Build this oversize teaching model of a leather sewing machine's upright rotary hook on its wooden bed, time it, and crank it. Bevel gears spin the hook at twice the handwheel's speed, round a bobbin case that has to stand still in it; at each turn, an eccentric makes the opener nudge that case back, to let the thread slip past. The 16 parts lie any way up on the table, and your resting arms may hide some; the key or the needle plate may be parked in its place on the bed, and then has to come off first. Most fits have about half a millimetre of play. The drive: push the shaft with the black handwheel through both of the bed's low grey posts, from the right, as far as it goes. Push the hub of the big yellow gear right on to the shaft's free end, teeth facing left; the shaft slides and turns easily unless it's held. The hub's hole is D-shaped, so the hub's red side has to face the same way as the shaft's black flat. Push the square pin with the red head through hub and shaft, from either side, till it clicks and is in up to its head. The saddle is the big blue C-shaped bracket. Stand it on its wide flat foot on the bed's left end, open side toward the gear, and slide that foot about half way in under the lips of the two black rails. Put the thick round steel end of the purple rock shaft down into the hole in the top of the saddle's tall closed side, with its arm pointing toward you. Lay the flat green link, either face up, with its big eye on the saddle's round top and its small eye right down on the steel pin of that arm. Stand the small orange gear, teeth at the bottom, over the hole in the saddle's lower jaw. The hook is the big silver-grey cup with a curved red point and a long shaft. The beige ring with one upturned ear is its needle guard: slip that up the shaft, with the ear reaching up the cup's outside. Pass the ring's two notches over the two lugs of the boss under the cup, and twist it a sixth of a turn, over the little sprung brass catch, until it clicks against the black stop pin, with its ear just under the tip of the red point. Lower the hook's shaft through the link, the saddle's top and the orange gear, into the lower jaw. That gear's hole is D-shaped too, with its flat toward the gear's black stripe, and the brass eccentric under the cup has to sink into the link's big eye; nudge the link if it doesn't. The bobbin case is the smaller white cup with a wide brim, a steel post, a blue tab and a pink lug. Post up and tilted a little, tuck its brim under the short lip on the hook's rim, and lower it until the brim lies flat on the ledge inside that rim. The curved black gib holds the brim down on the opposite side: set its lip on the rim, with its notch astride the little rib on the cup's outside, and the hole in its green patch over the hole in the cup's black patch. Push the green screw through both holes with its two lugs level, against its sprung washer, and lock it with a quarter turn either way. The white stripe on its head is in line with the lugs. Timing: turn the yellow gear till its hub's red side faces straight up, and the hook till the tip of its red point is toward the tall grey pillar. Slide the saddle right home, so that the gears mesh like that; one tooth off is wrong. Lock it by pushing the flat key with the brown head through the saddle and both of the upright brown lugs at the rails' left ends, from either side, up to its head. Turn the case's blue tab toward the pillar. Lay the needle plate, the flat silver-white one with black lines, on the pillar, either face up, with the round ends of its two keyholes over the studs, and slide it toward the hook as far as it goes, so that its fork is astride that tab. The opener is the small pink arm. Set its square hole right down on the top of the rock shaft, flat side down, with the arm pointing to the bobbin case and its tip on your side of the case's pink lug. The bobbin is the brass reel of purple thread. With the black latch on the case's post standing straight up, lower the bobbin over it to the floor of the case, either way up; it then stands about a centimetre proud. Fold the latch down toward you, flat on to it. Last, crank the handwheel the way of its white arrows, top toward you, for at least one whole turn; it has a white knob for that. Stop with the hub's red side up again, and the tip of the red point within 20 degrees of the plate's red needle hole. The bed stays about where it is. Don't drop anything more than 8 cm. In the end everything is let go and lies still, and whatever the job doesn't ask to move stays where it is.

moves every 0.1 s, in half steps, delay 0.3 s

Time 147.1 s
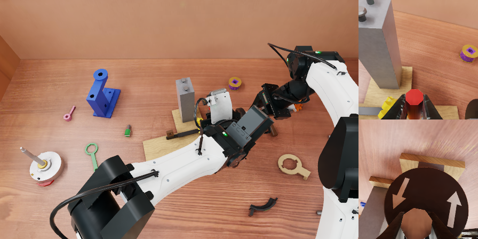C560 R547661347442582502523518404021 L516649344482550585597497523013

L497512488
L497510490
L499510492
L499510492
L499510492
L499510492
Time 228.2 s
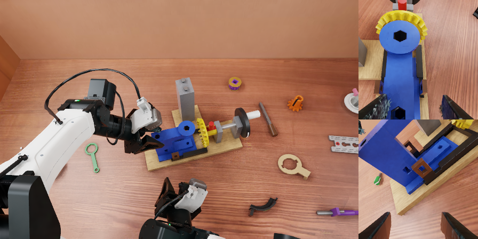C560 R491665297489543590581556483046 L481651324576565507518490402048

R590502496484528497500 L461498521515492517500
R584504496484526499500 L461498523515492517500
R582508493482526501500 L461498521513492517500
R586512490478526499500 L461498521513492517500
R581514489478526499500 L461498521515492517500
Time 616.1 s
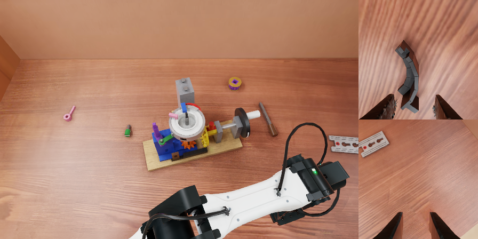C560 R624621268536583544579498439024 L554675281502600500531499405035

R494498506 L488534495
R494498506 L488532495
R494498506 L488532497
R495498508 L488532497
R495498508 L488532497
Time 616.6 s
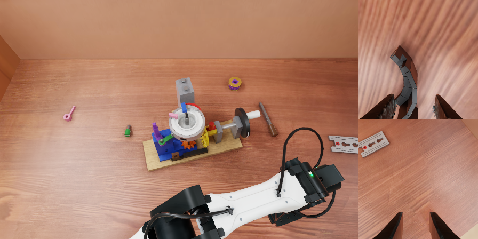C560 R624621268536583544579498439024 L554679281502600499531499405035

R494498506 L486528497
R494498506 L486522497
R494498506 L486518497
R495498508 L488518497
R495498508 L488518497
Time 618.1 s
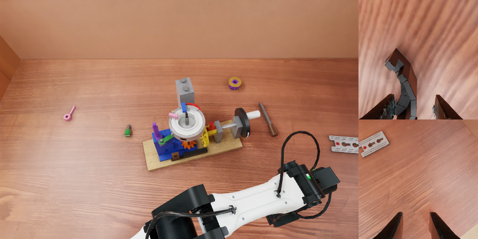C560 R624621268536583544579498439024 L553683281501600499531498405035

R495498508 L492510499
R494498506 L492510499
R494498506 L492508499
R494498506 L492508499
R495498508 L492508499
R495498508 L492508499
R494498506 L492508499
R494498506 L494506498
R495498508
R494498506
R494498506
R494498506
R494498506 L500498500502500498464
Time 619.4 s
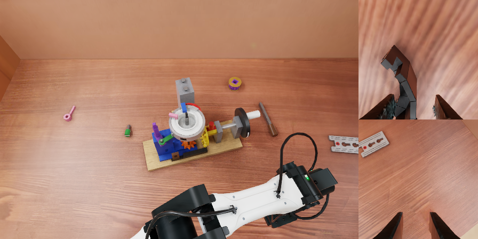C560 R624621268536583544579498439024 L552684280500600498531498405035

R494498506 L500496500502500498464
R494498506 L500494500500500500488
R496498504 L498492502502500500495
R496498502 L500492502502500500495
L498492502502500500494
L500492502
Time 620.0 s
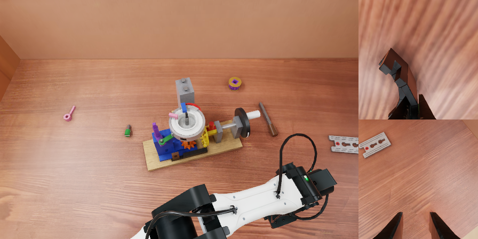C560 R624621268535582545579499439024 L552685280500600498531498405006

L500492502
L500492502
L500492502
L500492502
L500492502
L500492502
L500492502
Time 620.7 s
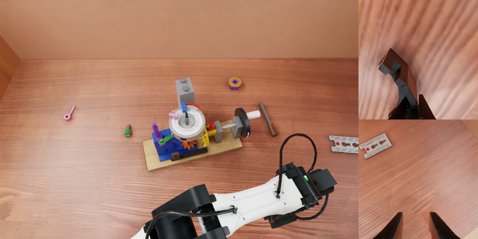C560 R623621268536582545580499439024 L552685280500600498531498405006

L500492502
L502492502
L502492502
L502492502
L502492502
L502492502
L502492502
L502494500
L502494500
L502492500
L500492500
L502492502
L502492502
L502492502
L502492502
L502492502
L502492500
R500502502 L498464504500498496495
R498502502 L497436508500496494495
L489418519499486482495
L494400530502476466495
R473498514512498503500 L488398535499470458495
R444496528524496504500 L479412540497468460495
R438492532528496506500 L478440530496474470495
R432486537535496510500 L475450522494476472495
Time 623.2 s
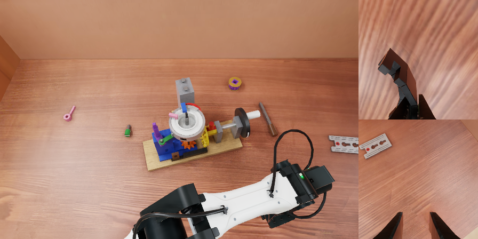C560 R623621268535581546580499440024 L550675282510600499537495407006

R429488541537496516500 L477448522494476468495
R438492536531496518500 L479446521494480472495
R434488538533496520500 L478436528494478468495
R428488539536494524500 L478436530496476464495
R438492532530494524500 L478446524494480470495
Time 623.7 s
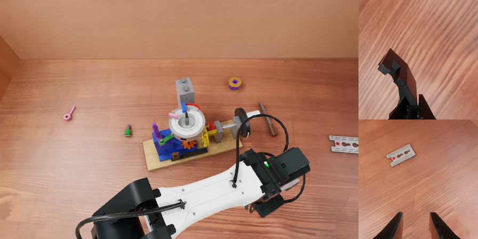C560 R609619274532571563582512445024 L545667286528596501549486414006

R436490534530492526500 L476440524494480468495
R428488539530490528500 L476438526496478464495
R440492530524492526500 L477446522496482470495
R438490528524490530500 L476440524496482468495
R432490533526488534500 L474438528498480464495
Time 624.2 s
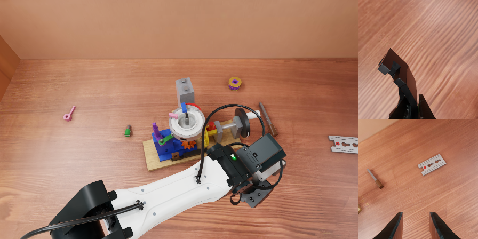C560 R596616281521560578584529455024 L541659291546589505557475422006

R444492526520490529500 L473450522496484472495
R437490524518490535505 L472440524498484468495
R434492528519486539505 L472436526499484462495
R420490531519482545500 L460428533499482456495
R416490532517480549500 L458420535499480454495
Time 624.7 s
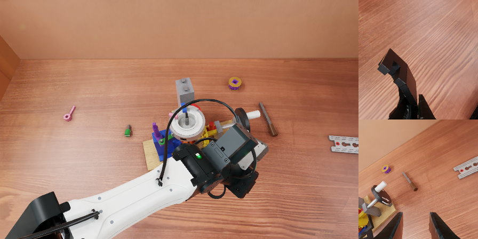C560 R584614286506548587583546469027 L537651296561578511560463428006

R418492530511480551500 L458420533499482452495
R420494527508480554500 L458422531501484452495
R424496527501478552500 L454424529501488454495
R426496527499478552500 L452424529503490454495
R453502517495488540500 L467444516500496468495
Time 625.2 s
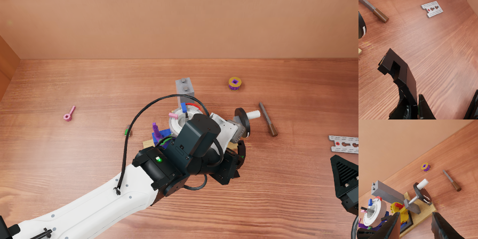C560 R567611293478532592574566494029 L530637304580555524556448435006

R457506517491486539500 L467446514502498470495
R451502523490482537500 L463438520506498466495
R457502521492484531500 L465444520506496472495
R457510523486482531500 L463440518506498472495
R454508525486480531500 L459434521512500467495
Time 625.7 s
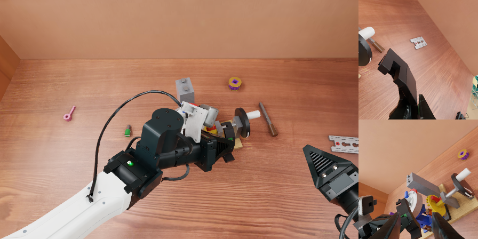C560 R553607298456520587556582510029 L522624312589530533545437436006

R457508523486482529500 L459442521510498471495
R455512521484480529500 L459442519510500473495
R453508521484478529500 L457438521512502473495
R455508521484480525500 L457440523514502475495
R455512521482478525500 L457444523513504479495
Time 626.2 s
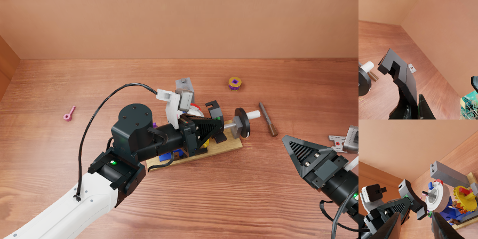C560 R545606302442513581543589516029 L516614317592511538535435432006

R455508521482478523500 L458448525515506481495
R455508521482478523500 L458450531515504481495
R451508521480476523505 L473466520507504487495
R451504519481474521505 L487480509502504496495
R455508519479476519500 L492482505
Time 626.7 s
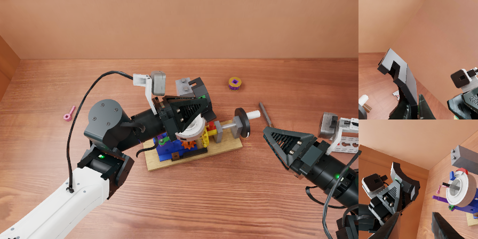C560 R536605306428507569527594519029 L508600324592489538525441423006

R471504512483484515500 L492480507
R477498510487486513500 L493480509
R477490510491488511500 L493480509
R477494512489488509500 L493480509
R479492513491488509500 L493480509
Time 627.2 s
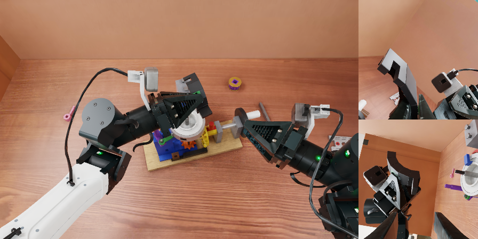C560 R528607309419504558515598514033 L507600324592488537522439424005

R481482513497490508500 L493480509
R481480513497490508500 L493480509
R481478513496490506500 L495482508
R485476513496492506500 L496486504
R491476511 L498494502
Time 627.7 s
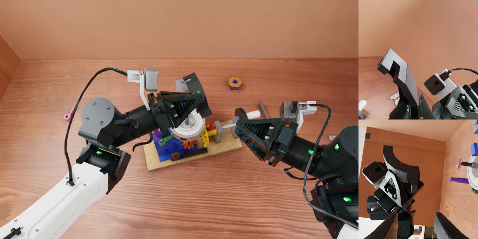C560 R524608311414503551509599510033 L507600324592488537522440423005

R495476508 L498496502
R497478508 L498496502
R497478510 L498496502
R497478510 L498496502
R497478510 L498496502
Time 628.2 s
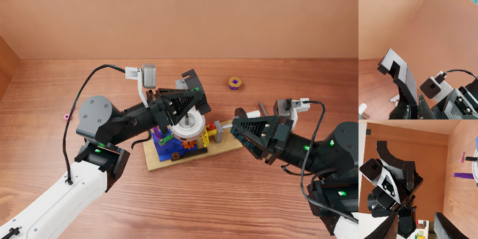C560 R523608311412503548507600507033 L506598324592487537522441423005

R497478510 L498496502
R497478510
R499482510
R501490508
R500496506
R500498504
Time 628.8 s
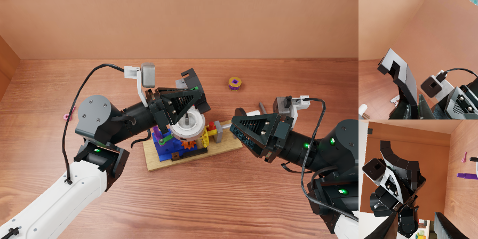C560 R522606311412501547506599508033 L506598325592487537522441422005

R500498504
R500498504
R500498504
R500498504
R502498504
R502498504
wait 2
R479498515
R460498525500498500500
R454500531
R474500526
R480500523
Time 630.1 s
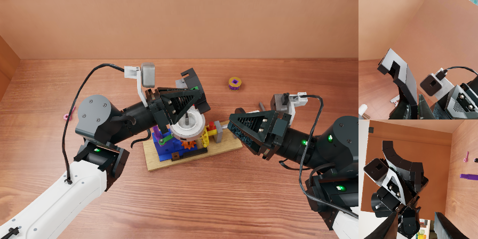C560 R518605313410501545506599509033 L506598325592487537522441422005

R481496521
R479500521500504500500
R483500519
R485500517
R489500515
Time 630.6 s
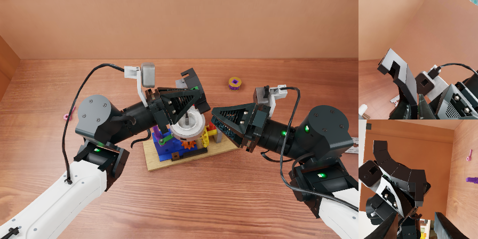C560 R512605317410501544506599509033 L506598325592487537522441422005

R489500515
R489500515
R489500513
R495500510
R499500508
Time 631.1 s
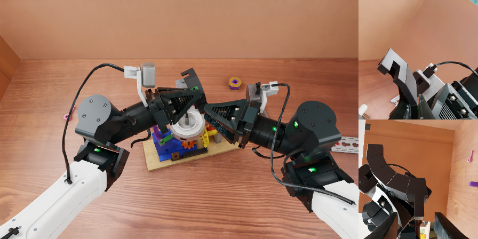C560 R509606319410502544506599508033 L506598325592487537522441422005

R500500506
R500500506
R500500506
R502500506
R502500504
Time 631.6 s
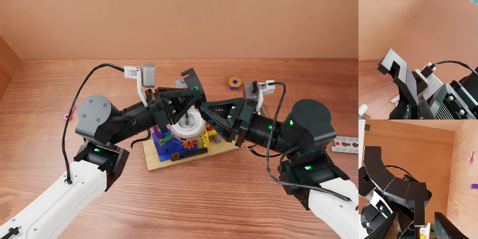C560 R508605319410502544506599508033 L506598325592487537522441422005

R502500504
R502500504
R502500504
R502500504
R500502504
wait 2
R500502502500500502467
R500500500500500502467
R500504500498500500490
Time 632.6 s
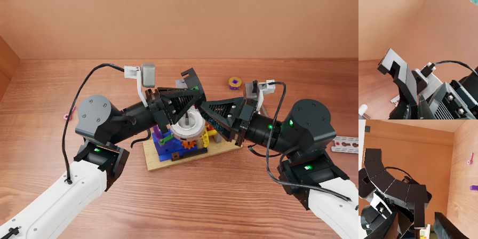C560 R508605320411502545506599508033 L506598325592487537522441422005

R500502498498498500494 L502506500
R500502498498498500494 L502506500
R500502498498498500494 L502506500
L502504500
L502504498
L502504498
L502504498
L502504498
L502504498
L502504498
L502504498
L502504498
L500504498
L502504498
L502504498
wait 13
L500502500498500500516
L500502500500500500516
L500502500500500500512
R502498502506504498494
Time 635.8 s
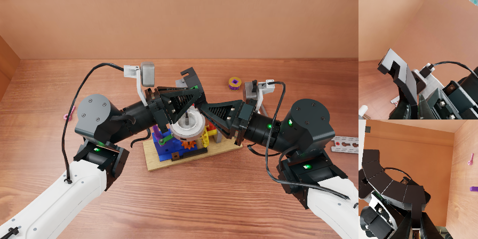C560 R508606320411501545505600508007 L506598325592486537523441422008

R502500504506504498494
R504500504506504498494
R504500506506504498494
R504500504506504498494
R502500504506504498494
R502500504506504498494
R502500504506504498494
R504500504506504498494
R504500504506504498494
R502500504506504498494
R502500504506504498494
R502500504506504498494
R504500504506504498494
R504500504504504498494
R502500502504504498494
R502498502506504498494
R504500504506504498494
R504500504504504498494
R502500504
hold
R502500502504504498494
R504500504504504498494
R504498504504504498494
R502498504506504498494
R502498502506504498494
R504498504506504498494
R504498504506504498494
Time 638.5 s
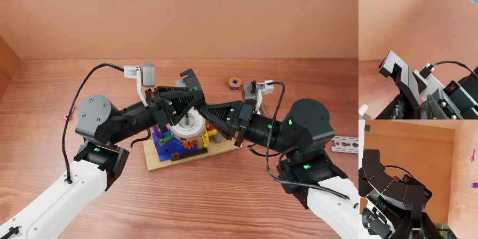C560 R507606320410502544505600506007 L506598325592487537523441422020

R502498504506504498494 L477502491
R502498502506504498494 L457506483
R504498504506504498494 L440504474
R504496504506504500494 L432494468
R502506502513510487494 L432488468
R500518502522516474494 L435486464
R502522502530520466494 L433476458502506500500
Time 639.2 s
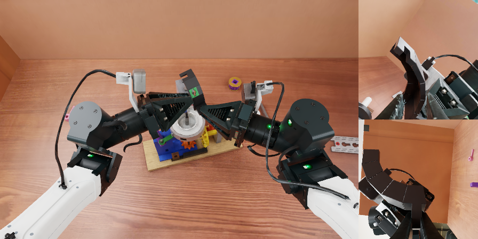C560 R507606319410502544505600506007 L498601323591487538524441423020

R502512502538520463494 L427472455500506500500
R506506504534518470494 L443474458500508500500
R506510506534518466494 L470484468498508500500
R506516506533518460494 L493496478496508500500
R504516504535516454494 L497496486496506500500
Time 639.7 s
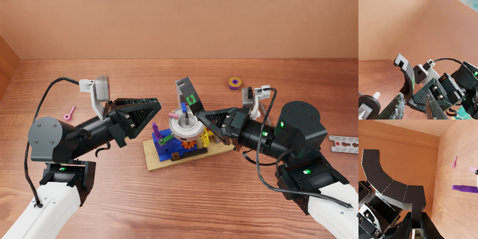C560 R506611319414513550522597513007 L483597318591485540525442422020

R506510506537514451494 L495494492
R507506508539512451494 L496492494
R509506509539510449494 L496490496
R509510509537508447494 L496490496
R509508507535508448494 L496490496
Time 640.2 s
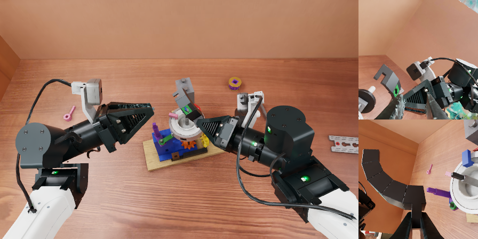C560 R506618318423528557547585522007 L483597315593487535521440423020

R509508507535504448494 L496490496
R511510509532504446494 L496490496
R511510509530502446494 L494490496
R509514509530500444494 L496490496
R509520511526498444494 L498492498
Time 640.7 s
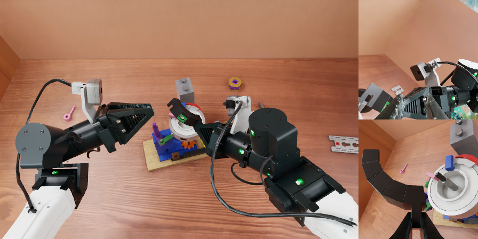C560 R505622317434542562571563533007 L483597315593487535521440423020

R511526511524496442494 L498494498
R511528511522496442494 L498494498
R509526509522494444494 L498494498
R509530509521494449494 L498494498
R509534509517494455494 L498494500
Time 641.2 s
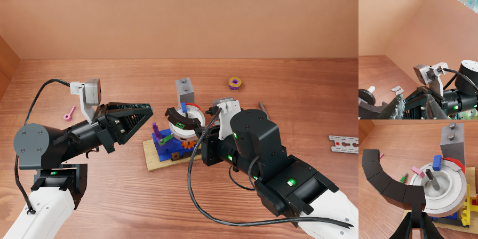C560 R505626316446553565584533543007 L482597315593487535521440423020

R511536507516496463494 L498494500
R511530507512498469494 L498494498
R510530503509500477494 L498494498
R508534503505500484494 L498494498
R508536501503500488494 L498494500
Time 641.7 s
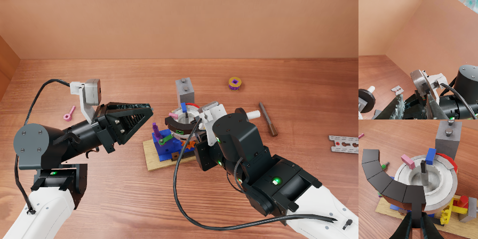C560 R505630317456559568587509549007 L482597315593487535521440423020

R508546497499500488494 L500496500
R510552495497502488494 L500494500
R510548495497502488494 L500496500
R510540493497502490494 L500494500
R510536493497502490494 L498494500
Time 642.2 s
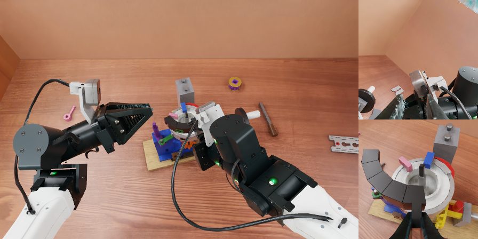C560 R504631318457557570587505550007 L482597315593487535521440423020

R510536493497502490494 L500494500
R510534493497502490494 L500494500
R510536493497502490494 L500494500
R510536493497500490494 L500494500
R510536493497500490494 L500496500
R510536493497500490494 L500494500
R510534493497502492494 L500496500
R510534493497502492494 L500496500
R510528495497502492494 L498496500
R506520498498500494494 L500496500
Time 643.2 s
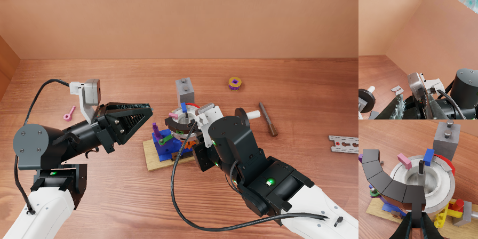C560 R505633318458558570587504550007 L482597315593486535521440423020

R506520498498500494494 L500496500
R506520498498500494494 L500496500
R506520498498500494494 L500496500
R506520498 L500496500
R506520498 L500496500
R506518498 L498496500
R506512498
R504506500
R504504500
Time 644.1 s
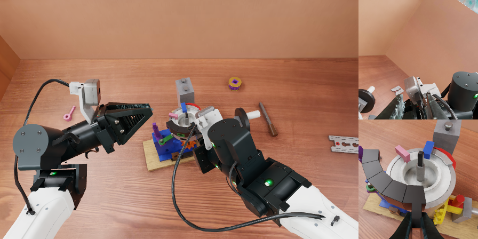C560 R505635317459560569587502550007 L482597315593486535521441422020

R504504500
R504504500
R504502500
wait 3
R504508502
R504514504500500498494
R502516504
R500516504
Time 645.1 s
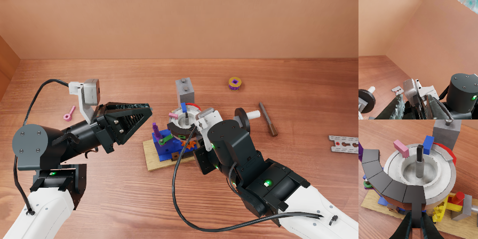C560 R506636317460561569587502550007 L482597315592486536521441422020

R500518504
R502514504
R502512506
R503510508
R503506508
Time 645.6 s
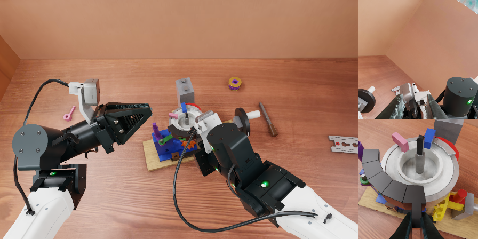C560 R506640317460561568586501550007 L482597315592486536521440423020

R502506504
hold
hold
hold
hold
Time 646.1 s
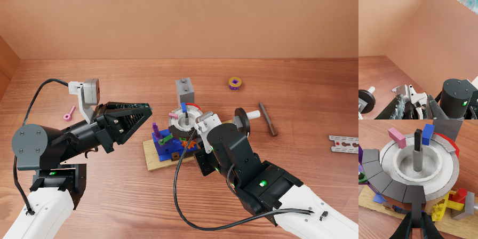C560 R506641318460561569587500550007 L482596315592486536521441422020

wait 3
R500504500
R500506500
R500508500
R500508502498498500494
R500508502
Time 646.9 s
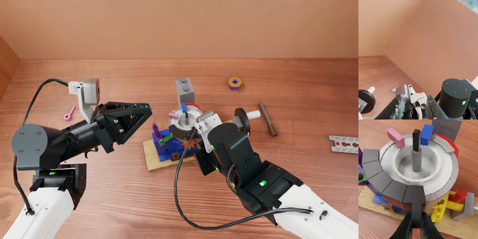C560 R506641318460561569587501550007 L482596315592486536521441422020

R498508500
R498510498
R498512498
R498512500
R500512500
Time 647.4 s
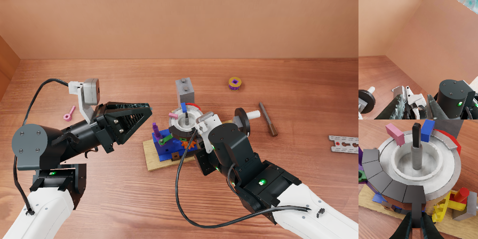C560 R506643319459561568586501551007 L482596315592486536521441422020

R500508500
hold
hold
hold
R500498498
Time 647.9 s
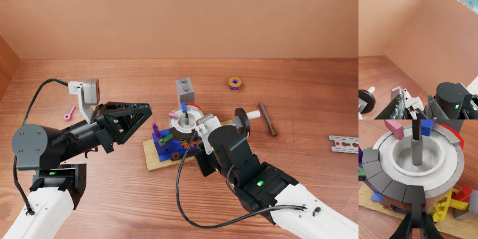C560 R506645319459561568586501551007 L482596315592486536521441422020

R498496498
R498496498
R498496498
R496498498
R496500496
R496500496500498500514
R496500496500498500514
R496500496500498500511
R496500498
R496500496
R496500496
R496500496
